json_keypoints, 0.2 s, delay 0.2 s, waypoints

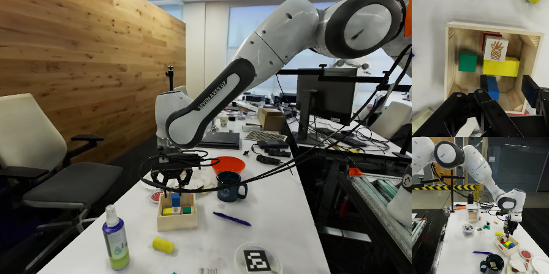R 712 39 109, 1 0 -100, 88 48 1, 46. Camera 451 578 523, 25 -91 -33, -96 -26 1
{"arm": {"points": [710.4, 39.3, 228.7, 682.6, 23.4, 108.5, 740.5, 55.4, 109.0]}}

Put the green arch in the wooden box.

{"arm": {"points": [626.3, 217.3, 237.2, 610.3, 183.1, 117.5, 642.3, 249.5, 117.0]}}
